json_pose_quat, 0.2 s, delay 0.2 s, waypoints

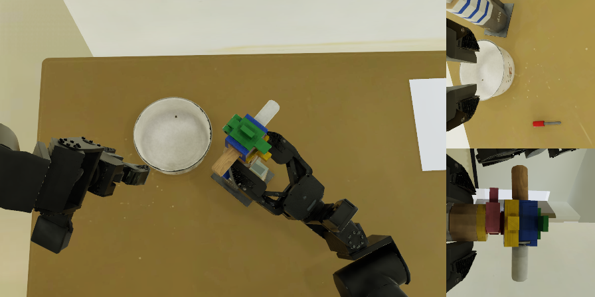R 417 -78 199, 68 69 26, 71 -70 1, 47. L 409 130 197, 28 -25 -93, 53 84 -7, 30. Camera 154 -16 1156, 27 -3 -96, -10 -100 0
{"right": {"position": [0.417, -0.078, 0.199], "rotation": [0.301, -0.561, -0.239, -0.733], "gripper": 0.047}, "left": {"position": [0.409, 0.130, 0.197], "rotation": [0.171, 0.267, 0.945, -0.084], "gripper": 0.030}}

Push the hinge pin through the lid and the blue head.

{"right": {"rotation": [0.300, -0.562, -0.238, -0.733], "gripper": 0.002}, "left": {"position": [0.419, 0.165, 0.157], "rotation": [0.137, 0.246, 0.957, -0.066], "gripper": 0.029}}
